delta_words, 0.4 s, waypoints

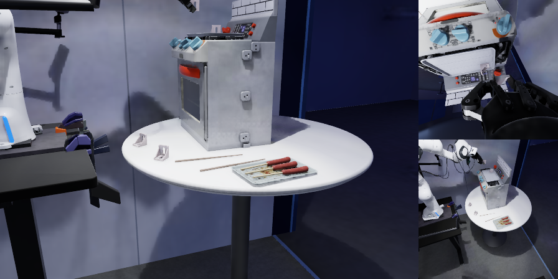R -68 -112 1359, 65 70 29, -23 -18 96, 41. Camera 367, 0 29 96, 100 0 0

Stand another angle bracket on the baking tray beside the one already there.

R right 27 down 49 near 34 tipnear 9 ccw 3 tipright 4 close 10
